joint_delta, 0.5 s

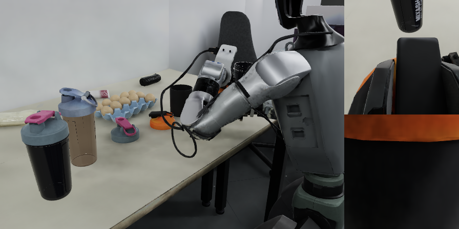R joints 11 -13 13 -20 -7 -10 16, 272 -71 80, 88 47 2, 45 -85 29, 78. L joints -54 39 -27 -36 -49 53 -12, 250 -71 176, 30 -91 -28, -95 -27 -15, 29. Camera -230 706 411, 63 -68 -37, -73 -68 0

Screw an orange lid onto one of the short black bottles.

R349361497722681271775459 L383603346536685319215471
